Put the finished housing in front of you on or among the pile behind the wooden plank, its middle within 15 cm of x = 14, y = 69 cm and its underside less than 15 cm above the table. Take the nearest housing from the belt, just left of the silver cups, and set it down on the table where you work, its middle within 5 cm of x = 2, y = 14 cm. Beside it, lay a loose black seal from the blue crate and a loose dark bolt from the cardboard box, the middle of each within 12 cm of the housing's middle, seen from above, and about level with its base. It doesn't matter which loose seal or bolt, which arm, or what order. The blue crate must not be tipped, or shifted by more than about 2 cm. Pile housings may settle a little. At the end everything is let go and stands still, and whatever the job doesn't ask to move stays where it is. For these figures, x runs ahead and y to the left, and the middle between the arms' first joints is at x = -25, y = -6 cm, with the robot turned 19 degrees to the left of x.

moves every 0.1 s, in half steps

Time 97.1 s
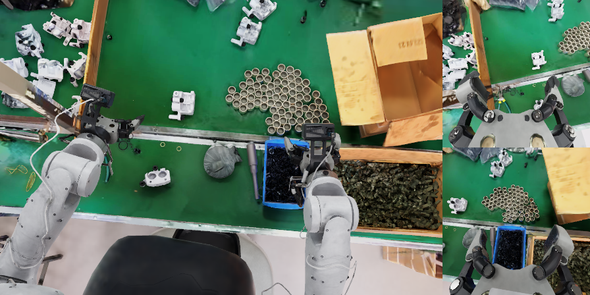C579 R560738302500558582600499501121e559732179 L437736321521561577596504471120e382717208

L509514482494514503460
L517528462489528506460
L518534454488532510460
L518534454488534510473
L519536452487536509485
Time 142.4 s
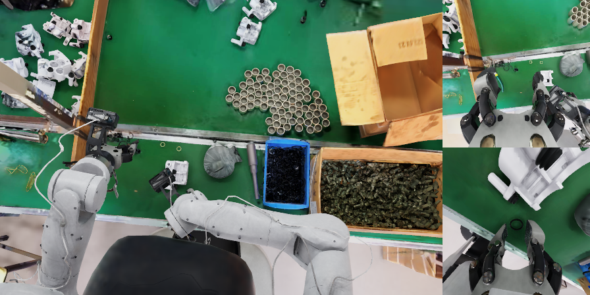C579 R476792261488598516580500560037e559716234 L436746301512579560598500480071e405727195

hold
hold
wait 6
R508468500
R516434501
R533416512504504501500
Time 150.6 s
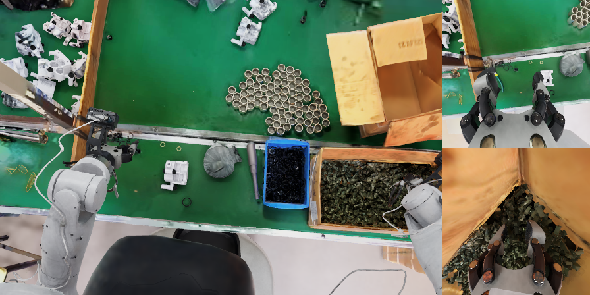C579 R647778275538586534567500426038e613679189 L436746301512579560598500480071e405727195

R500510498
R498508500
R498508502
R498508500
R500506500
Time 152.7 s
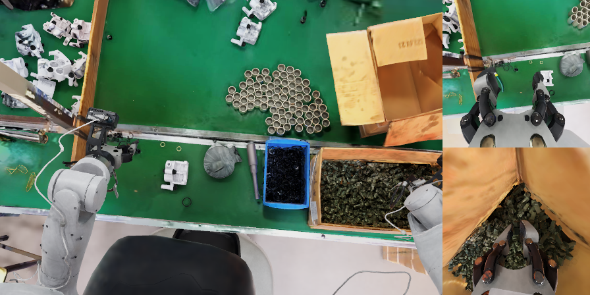C579 R646771273537587532567499425014e614675186 L436746301512579560598500480071e405727195

R474392503
R478432504
R493474505
hold
hold
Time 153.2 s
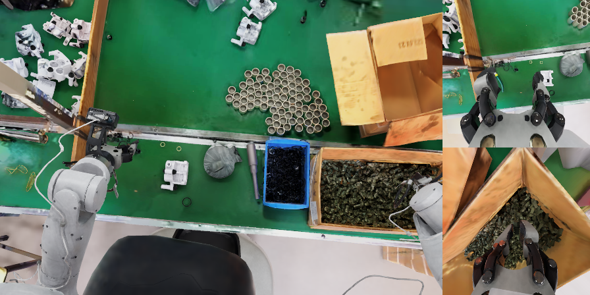C579 R643760274537587534567500426014e615669182 L436746301512579560598500480071e405727195

hold
R480484500500492500490
R457466500500484500490
R443460503500478500490
R438460506502474500490
R436464504502474500490
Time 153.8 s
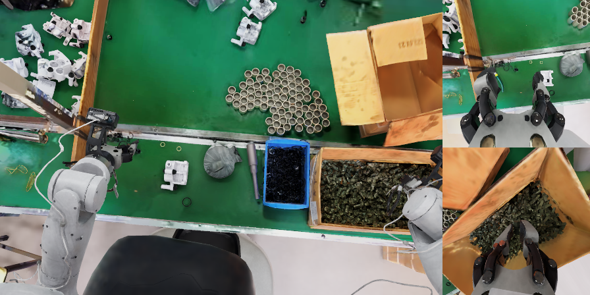C579 R631753273531587539578500437014e615663178 L436746301512579560598500480071e405727195

R435466502502476498490
R432470505500474498490
R429474503500474500490
R429480503502474500490
R429484503502474500490
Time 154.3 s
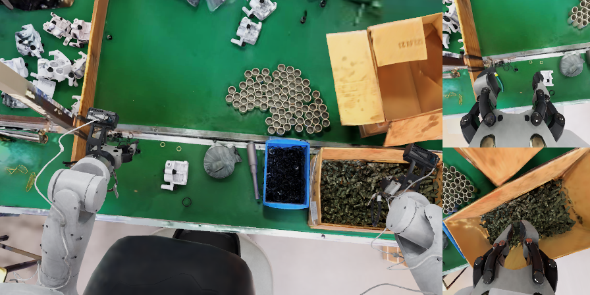C579 R614747274522586545590499456014e614659175 L436746301512579560598500480071e405727195

R427488502500474500490
R427492502500474500490
R427496500500474500490
R427498500500474500490
R423498501500474502490
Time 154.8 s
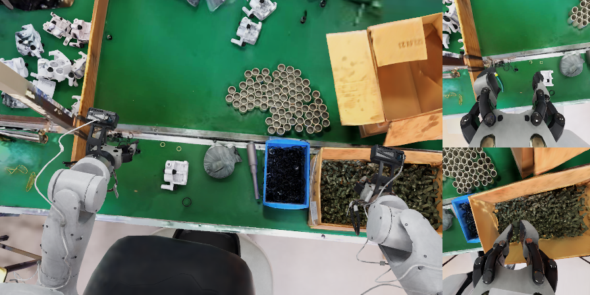C579 R596745274512586549597499477014e614659175 L436746301512579560598500480071e405727195

R421498501500474502490
R423498501500474500490
R423500501500474500490
R423502501500474502490
R423504501500474502490
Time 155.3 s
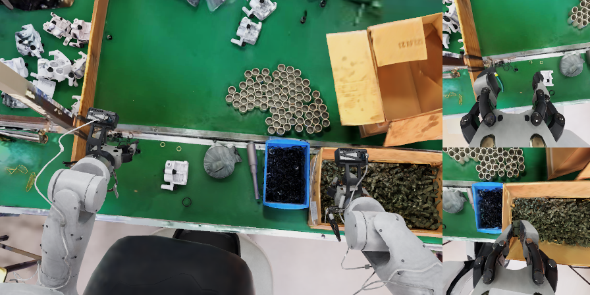C579 R578745274501586550600499499014e614663179 L436746301512579560598500480071e405727195

R423506501500476502490
R422508499500476502490
R422510499500476500490
R422514499498478500490
R422518499498480502490
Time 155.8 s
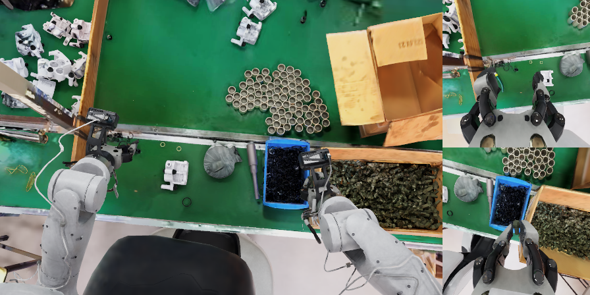C579 R559747274491587549598499519014e614673185 L436746301512579560598500480071e405727195

R425520500500480502490
R426524498500480502490
R426526496498480502490
R426528496498480500490e481566528
R429528499500482500490e477568529
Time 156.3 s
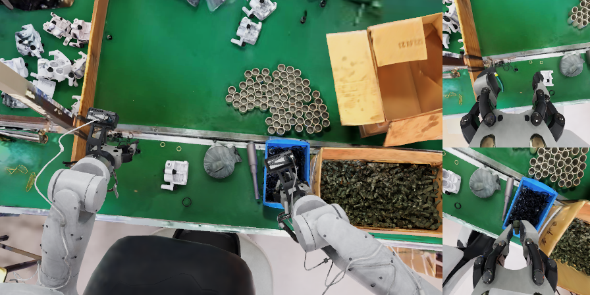C579 R542753274483586547593498536014e611686193 L436746301512579560598500480071e405727195

R428530497498484502490
R430530497498482502490
R431530499500482502490
R431528501500482500490
R431530499500482500490
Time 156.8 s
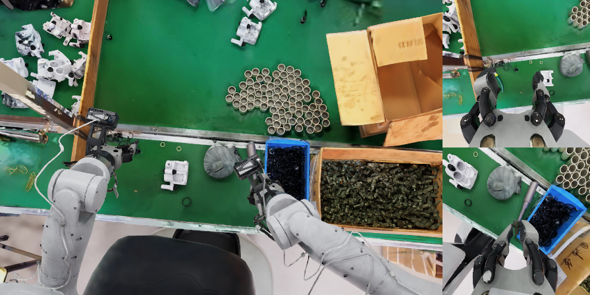C579 R525761273476587544587499550014e604698201 L436746301512579560598500480071e405727195

R429528501500482502490
R431528501500482500490
R433528503500482500490
R431528501500482500490
R433528501500484500490e456540525
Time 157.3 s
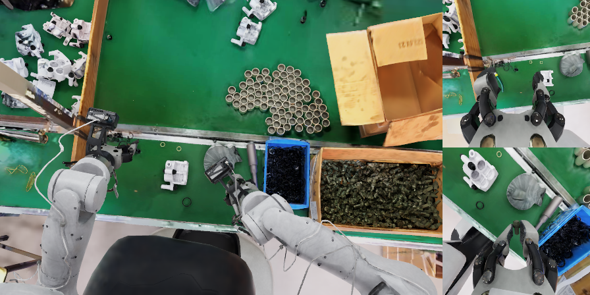C579 R508768273469587539578499563014e595708209 L436746301512579560598500480071e405727195

R431530499500484500490e453540521
R432534497498484500490
R438542498498484500490
R443546501500488500490
R455548500502492500490
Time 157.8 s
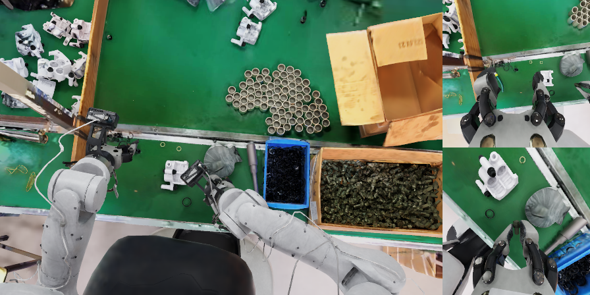C579 R493777273464586536570499572014e585715215 L436746301512579560598500480071e405727195

R463544497
R475542497498496500490
R483524497
R489520498
R489520498
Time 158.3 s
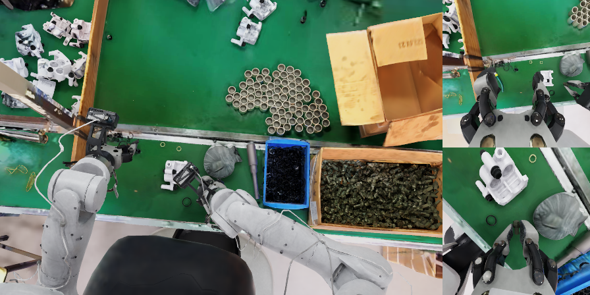C579 R488784273463586534568500573014e580718216 L436746301512579560598500480071e405727195

R491524498
R491520498
R491516498
R491514498
R492516500
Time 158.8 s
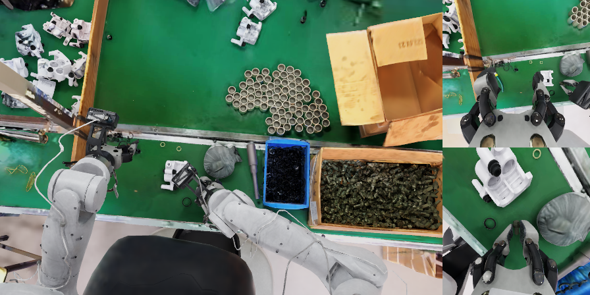C579 R487788273464587534568500573014e578719216 L436746301512579560598500480071e405727195

R491516498
R493510497
R495504497
hold
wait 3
R500500500500500500518
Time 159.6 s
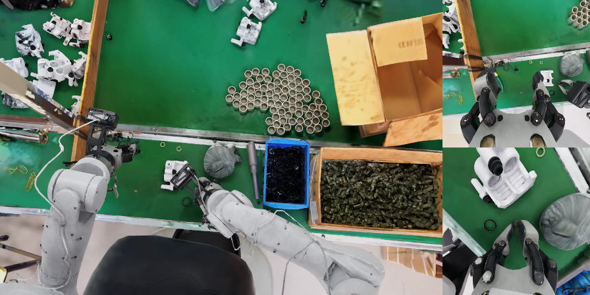C579 R486790273463587534568500573014e577720216 L436746301512579560598500480071e405727195

R500500500500500500518
R500500500500500500515
hold
hold
hold
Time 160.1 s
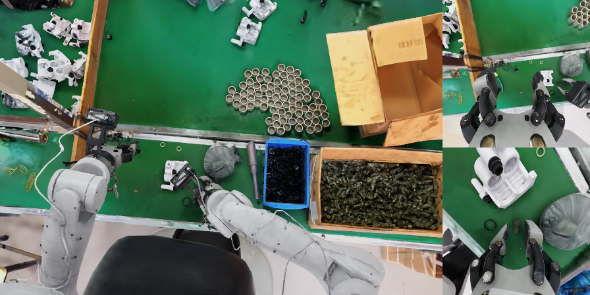C579 R486790273463587534568500573030e577720216 L436746301512579560598500480071e405727195

hold
R500474500
R500448500
R515418501502500502540
R528406499502500500540
R544406494502500500540
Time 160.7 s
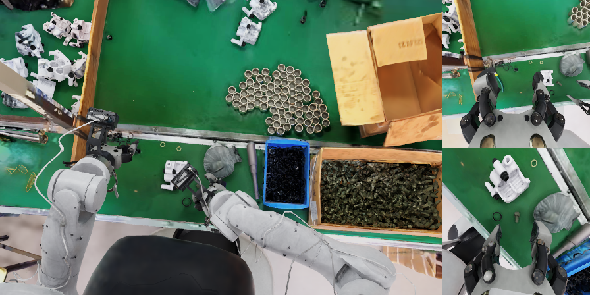C579 R489775271463587533567500574067e583716216 L436746301512579560598500480071e405727195

R551410490502500502540
R559416489502502500540e552466476
R559414489502502500532e550464474
R533448494500500502517
R512482500502500500507
